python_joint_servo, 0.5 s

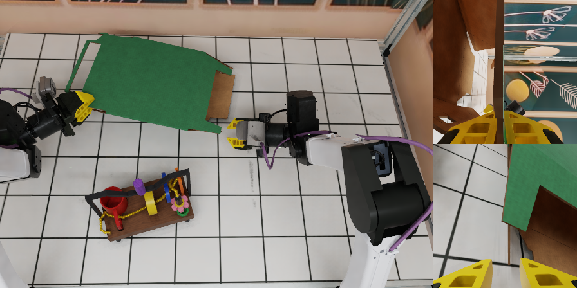R joints 12 119 61 15 -58 -70, 418 -91 64, 24 90 -37, 87 -3 49, 20. L joints 11 125 54 70 65 -90, 472 240 126, 58 -82 -1, 2 1 100, 3. Camera 1 -4 859, 44 -5 -90, -3 -100 5
right.servo_j([0.213, 2.083, 1.070, 0.258, -1.008, -1.228])
right.gripper.move(0.020)
left.servo_j([0.185, 2.187, 0.949, 1.220, 1.140, -1.576])
left.gripper.move(0.003)

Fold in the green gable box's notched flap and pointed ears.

right.servo_j([0.215, 2.133, 1.085, 0.308, -0.994, -1.208])
left.gripper.move(0.000)
